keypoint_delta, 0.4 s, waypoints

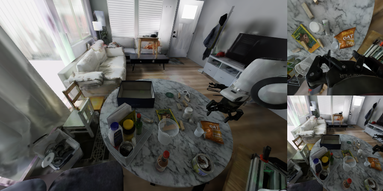R 445 431 347, -8 100 -1, 88 6 -47, 88. Camera 601, 3 63 78, 100 -5 0

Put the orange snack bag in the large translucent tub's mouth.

R566525488475488474487507544
